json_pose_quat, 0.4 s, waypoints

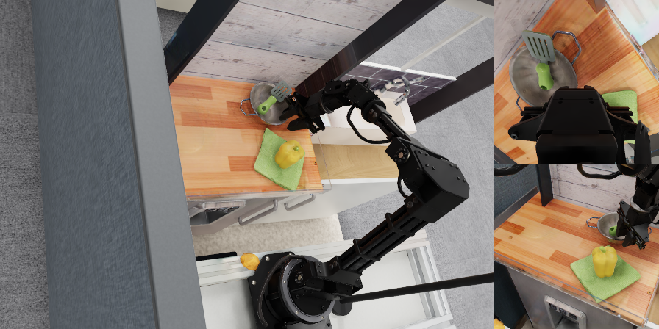R 335 -74 43, 10 17 -98, -65 -73 -19, 22. Camera -2 500 700, 29 -54 -79, -19 -84 51
{"arm": {"position": [0.335, -0.074, 0.043], "rotation": [0.099, -0.931, 0.351, -0.015], "gripper": 0.022}}

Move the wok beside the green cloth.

{"arm": {"position": [0.297, -0.082, 0.117], "rotation": [0.098, -0.929, 0.354, -0.033], "gripper": 0.056}}
